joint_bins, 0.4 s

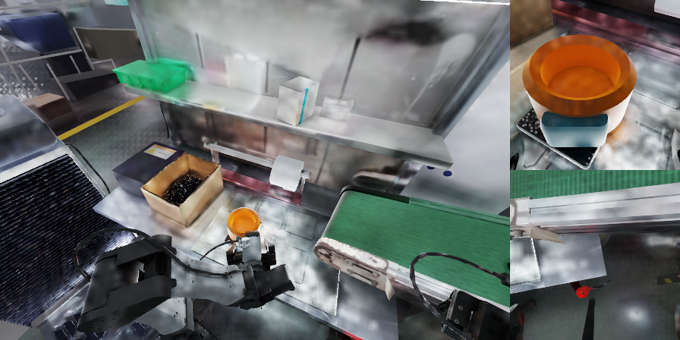R joints -12 78 98 -83 -6 -11, 281 -270 311, 46 1 -89, 1 -100 -1, 98. L joints -41 83 29 -14 -66 -69, 280 190 96, 72 58 -38, 65 -76 6, 97. Camera 26 11 731, 61 39 -69, 55 -84 1

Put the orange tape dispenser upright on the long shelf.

128 128 128 128 128 128 255 128 132 126 130 129 131 255
